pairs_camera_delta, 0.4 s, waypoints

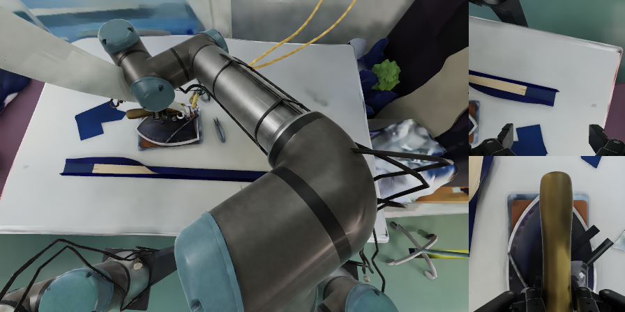R -230 -144 733, 2 32 95, -12 -94 32, 34. L -588 -52 483, 2 33 94, -98 17 -4, 88. Camera 746, -2 -32 -95

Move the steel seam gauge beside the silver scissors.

R: position x=+0 y=+2 z=+2 rotation rx=+0.1 ry=+0.0 rz=+0.0 grip=+32 | L: position x=+0 y=+0 z=+0 rotation rx=-0.1 ry=+0.0 rz=+0.0 grip=-1
